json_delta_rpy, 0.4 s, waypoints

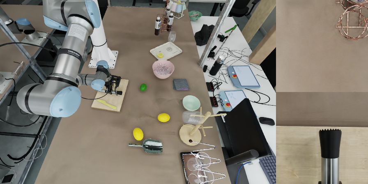R 159 -456 64, 0 0 -100, -9 -100 0, 28. L 449 804 212, -7 3 -100, 12 -99 -4, 88. Camera 442 -1123 1026, -5 58 -82, 100 7 -1

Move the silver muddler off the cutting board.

{"right": {"position": {"x": 35.0, "y": -156.0, "z": 20.8}, "rotation": {"roll": 0.1, "pitch": 0.0, "yaw": 0.0}, "grip": 0.00}}
